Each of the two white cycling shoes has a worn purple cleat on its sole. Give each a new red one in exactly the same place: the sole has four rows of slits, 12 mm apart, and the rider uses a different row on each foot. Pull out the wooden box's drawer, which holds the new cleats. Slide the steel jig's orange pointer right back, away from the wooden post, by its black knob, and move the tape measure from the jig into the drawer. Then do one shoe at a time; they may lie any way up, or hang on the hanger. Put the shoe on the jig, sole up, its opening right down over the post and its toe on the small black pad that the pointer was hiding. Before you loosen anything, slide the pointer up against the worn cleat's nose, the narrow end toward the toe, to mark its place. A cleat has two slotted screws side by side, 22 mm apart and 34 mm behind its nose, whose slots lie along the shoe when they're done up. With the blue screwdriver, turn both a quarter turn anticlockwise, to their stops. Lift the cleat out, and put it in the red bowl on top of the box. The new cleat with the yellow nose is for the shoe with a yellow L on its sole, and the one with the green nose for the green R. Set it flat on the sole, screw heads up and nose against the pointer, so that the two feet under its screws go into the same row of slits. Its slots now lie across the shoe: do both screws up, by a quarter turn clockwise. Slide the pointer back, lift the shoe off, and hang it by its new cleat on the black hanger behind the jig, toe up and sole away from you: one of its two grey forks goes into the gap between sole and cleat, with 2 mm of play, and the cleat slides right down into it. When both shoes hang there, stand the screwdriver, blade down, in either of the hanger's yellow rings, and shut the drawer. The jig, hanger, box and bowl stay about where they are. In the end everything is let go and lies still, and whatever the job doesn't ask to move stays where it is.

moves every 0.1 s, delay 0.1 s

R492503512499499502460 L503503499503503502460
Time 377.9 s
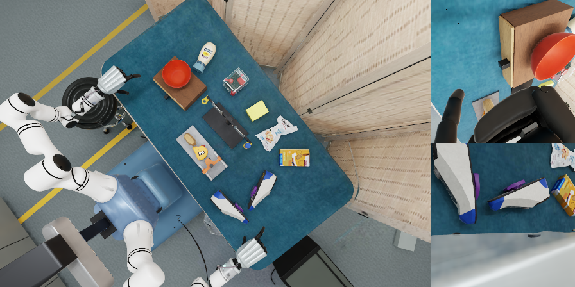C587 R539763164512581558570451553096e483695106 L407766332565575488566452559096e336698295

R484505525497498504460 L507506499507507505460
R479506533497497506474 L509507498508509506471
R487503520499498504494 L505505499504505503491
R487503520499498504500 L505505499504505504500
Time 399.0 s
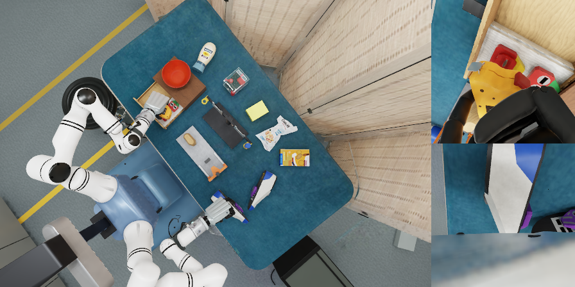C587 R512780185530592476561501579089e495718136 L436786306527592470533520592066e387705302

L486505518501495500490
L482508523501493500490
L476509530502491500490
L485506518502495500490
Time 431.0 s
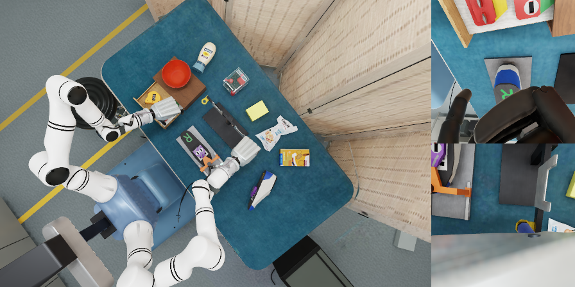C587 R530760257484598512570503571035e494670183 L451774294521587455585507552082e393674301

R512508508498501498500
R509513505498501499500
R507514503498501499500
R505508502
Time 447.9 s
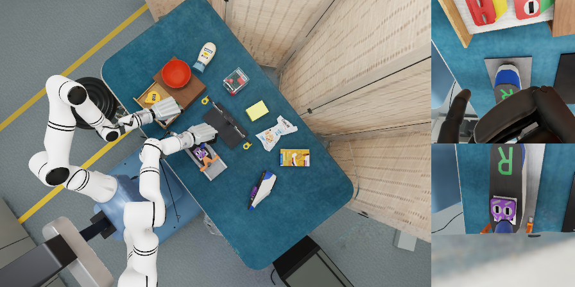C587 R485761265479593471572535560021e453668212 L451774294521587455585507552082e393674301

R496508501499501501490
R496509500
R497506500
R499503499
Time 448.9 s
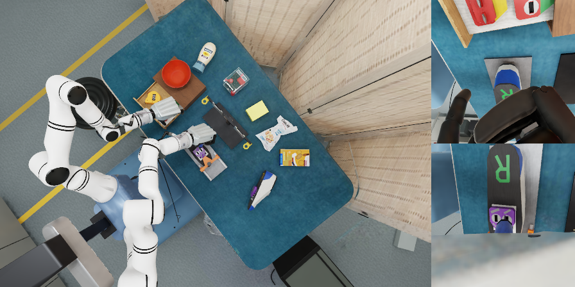C587 R483764265478595479576530558021e451669213 L451774294521587455585507552083e393674301

R499497483515498494490
R500499486507497496490
R500500487505497496490
R498499492509499497490
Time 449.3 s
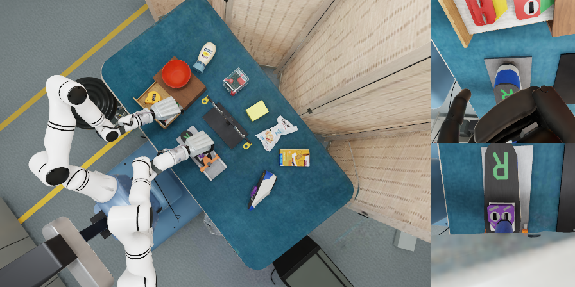C587 R483763260485599497578513561021e445662211 L451774294521587455585507552083e393674301

R499501488506498497490
R500501491506499497490
R501503493502499498490
R501505496
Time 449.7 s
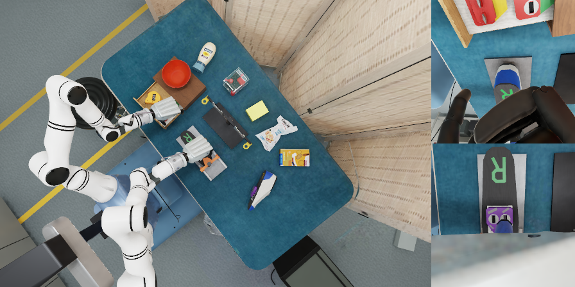C587 R482763257488599508578504563021e442662211 L451774294521587455585507552083e393674301

R500505499
R500506499
R500504500
R500503499
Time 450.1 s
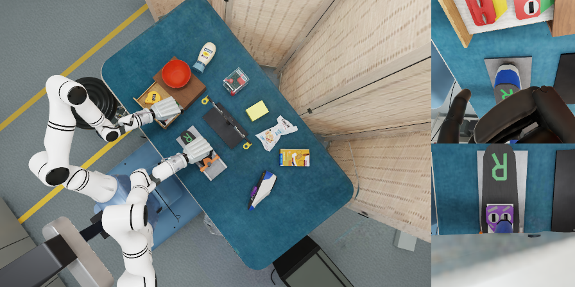C587 R482765257489599508577504563021e442663211 L451774294521587455585507552083e393674301

hold
hold
R500501499500492500490
R500501499500483500490
R500501497499480500490
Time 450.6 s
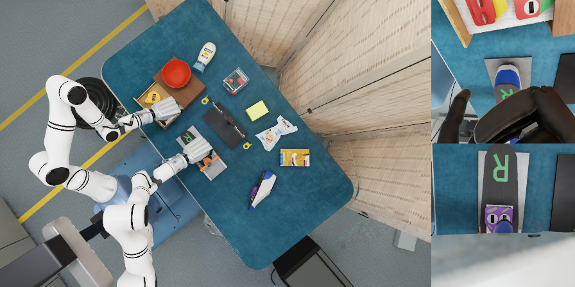C587 R482765257488599508572503569021e444663211 L451774294521587455585507552083e393674301

R501500497499480499490
R501500497499480499490
R501500497499480500490
R502500497499480500490
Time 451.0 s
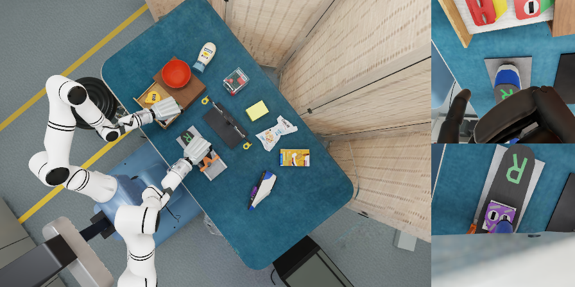C587 R482765257487599504549503587021e452661209 L451774294521587455585507552083e393674301

R502500497500481500490
R502500497500481500490
R502500497500481500490
R502500498499481500490
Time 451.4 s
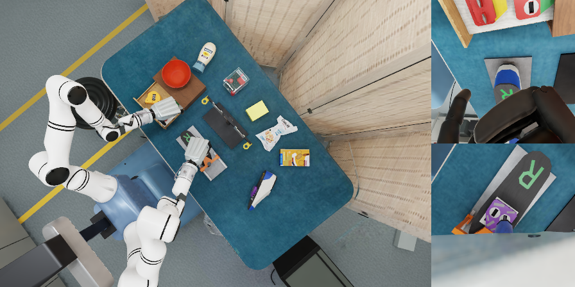C587 R481765257486599500522503598021e465661205 L451774294521587455585507552083e393674301

R503500498499481500490
R503500498500481500490
R503500498500481500490
R503500499500480500490
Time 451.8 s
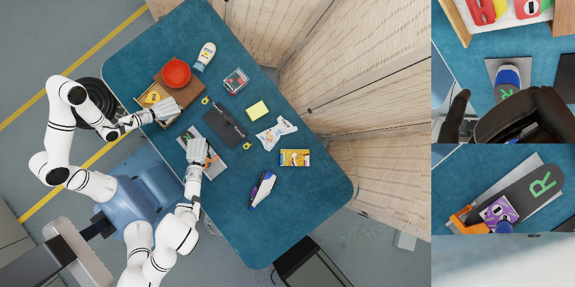C587 R481765257486599496493503600021e477661197 L451774294521587455585507552083e393674301

R503500500500480499490
R504500500500480498490
R504500500500480498490
R504500500500480498490
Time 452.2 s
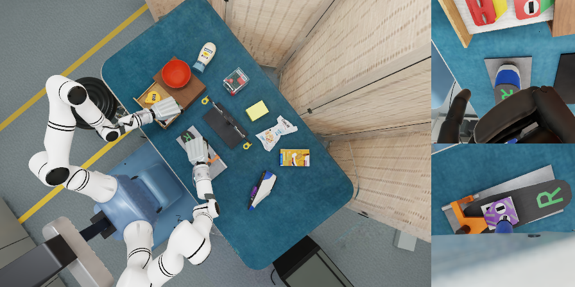C587 R481765256487599491466504594021e484663192 L451774294521587455585507552083e393674301

R504500501501479498490
R504500501501479498490
R504500501501480499490
R503500501501479499490
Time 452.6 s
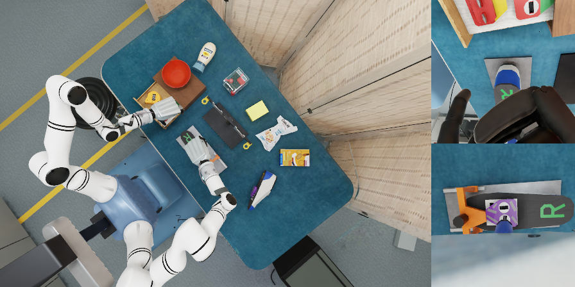C587 R481765256490599488440504580021e487668192 L451774294521587455585507552083e393674301

R503501501501479498490
R502501501501487498490
R501501500501496499490
R500501499
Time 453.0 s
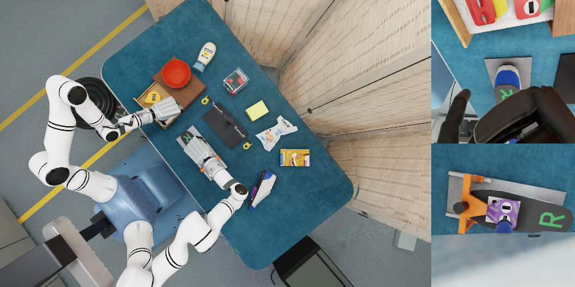C587 R482765257494599488425504565021e488676194 L451774294521587455585507552083e393674301

hold
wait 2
R500499500500507500490
R500497500500514500490
R499490499499511501490
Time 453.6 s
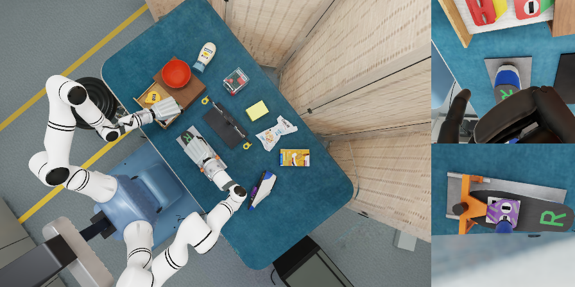C587 R482766256494599488429504570021e488674193 L451774294521587455585507552083e393674301

R499484499499506501490
R497487496500510500490
R495493493501517499490
R491497490499521501490
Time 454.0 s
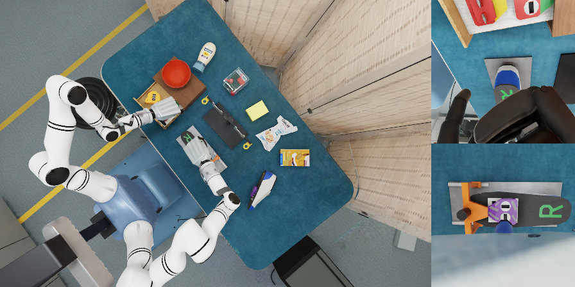C587 R482762255493599490440504580021e486665191 L451774294521587455585507552083e393674301

R490496490499521502490
R492497493500520502490
R493498494499520502490
R495499497499521502490
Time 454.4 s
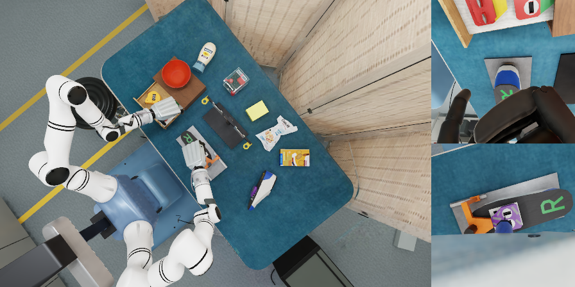C587 R479761252490599492465504594021e485658188 L451774294521587455585507552083e393674301

R495499499500521502490
R495500501500520501490
R493501501499519501490
R493500502499519500490
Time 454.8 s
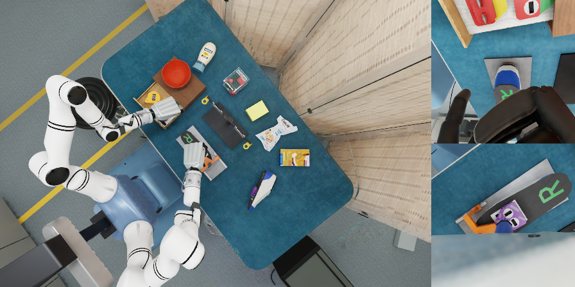C587 R479761252488599495494505600021e479656193 L451774294521587455585507552083e393674301

R495500502499519499490
R495501503498518499490
R495501504497518499490
R495500506496518499490
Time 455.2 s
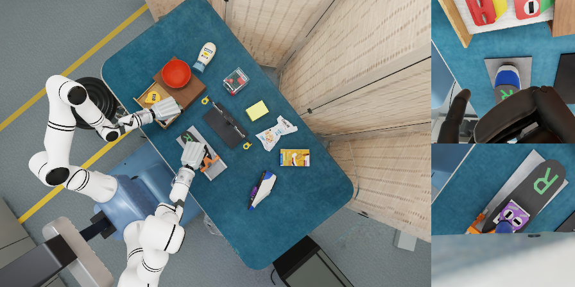C587 R478761252488599495523507597021e465655201 L451774294521587455585507552083e393674301

R495500508495518498490
R496500510494518498490
R495501511494517499490
R496501513493517500490
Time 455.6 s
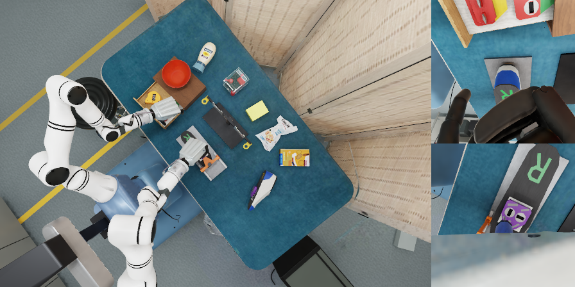C587 R478762254489599489548515587021e448654206 L451774294521587455585507552083e393674301

R498502514491516501490
R498502516492515502490
R498502516494513502490
R498502513496512502490
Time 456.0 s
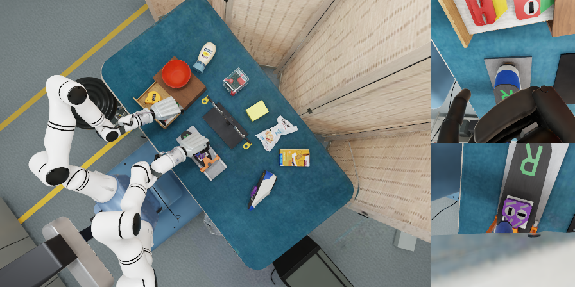C587 R479763257487596476564527572021e439657209 L451774294521587455585507552083e393674301

R500502510495511502490
R501503509494511501490
R501503510494511501490
R499503506496508501490
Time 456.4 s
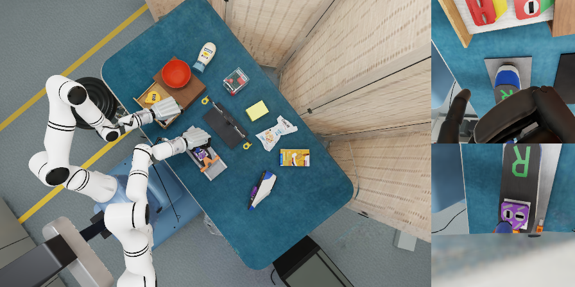C587 R479764261482593469573534560021e443665212 L451774294521587455585507552083e393674301

R499501503500505501490
R499500501
hold
hold
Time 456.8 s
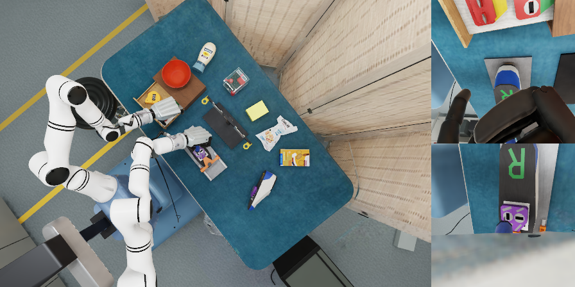C587 R479764262480593468576535555021e444670214 L451774294521587455585507552083e393674301

hold
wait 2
R500499497504500499490
R500498493509501499490
R502496490509500498490
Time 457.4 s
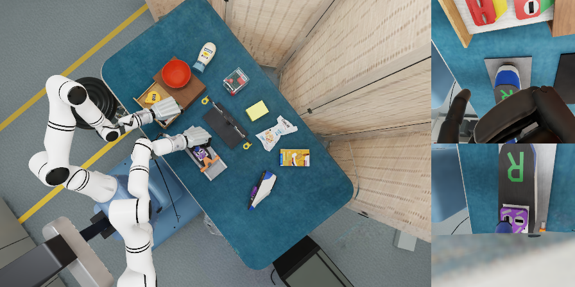C587 R479765261479594474577532555021e442668213 L451774294521587455585507552083e393674301

R503496490509500497490
R500497488513499496490
R498497485514498495490
R499498486507497496490
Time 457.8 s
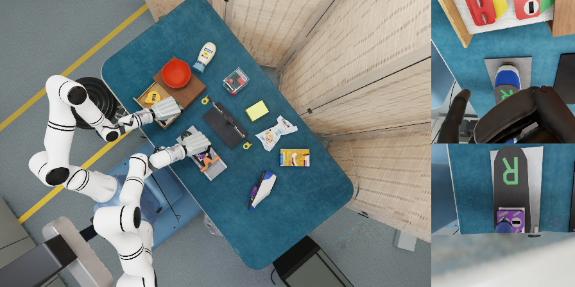C587 R478764258482598494579518558021e436661210 L451774294521587455585507552083e393674301

R500499488506498496490
R500500491509499497490
R500501488506498496490
R501500489505498496490
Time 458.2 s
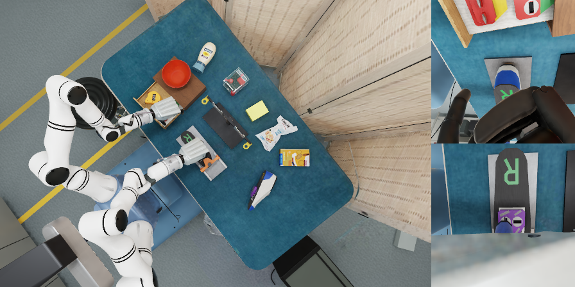C587 R477763254486599507579507560021e428660209 L451774294521587455585507552083e393674301

R501502494503499498490
R501504496e508503504
R501505499e511503505
R500505500
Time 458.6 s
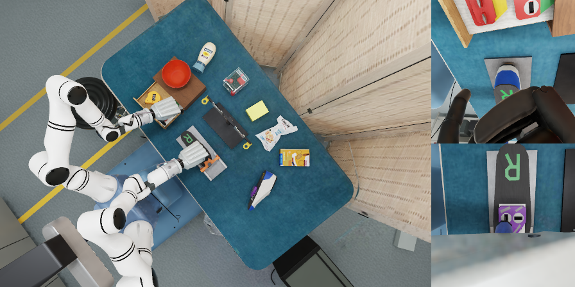C587 R478764252488599510579503562021e426662209 L451774294521587455585507552083e393674301

R499504500
R498504499
R498503499
R498503499
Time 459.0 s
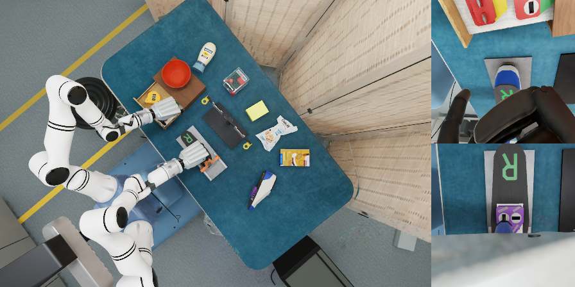C587 R478765253489599511579502561021e428662210 L451774294521587455585507552083e393674301

R498503499
R498503499
R498503499
R498503498
R498503498
R498503499
R498503499
R498503499
R498503498
R498498498
R499493498
R505494496502500509490
R511496496505500515490
R516499491504500515490
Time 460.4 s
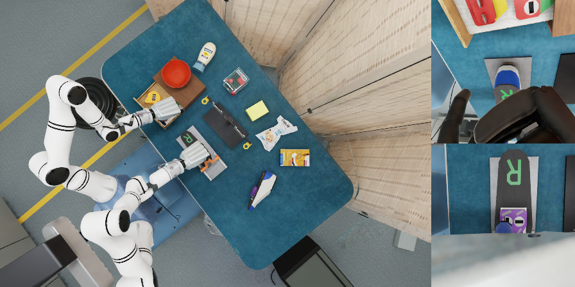C587 R478764252480597513578508562021e432658208 L451774294521587455585507552083e393674301

R514500492503500513490e549485492
R512499493503500510490e544489491
R507498497503501506490
R505499497502500506490
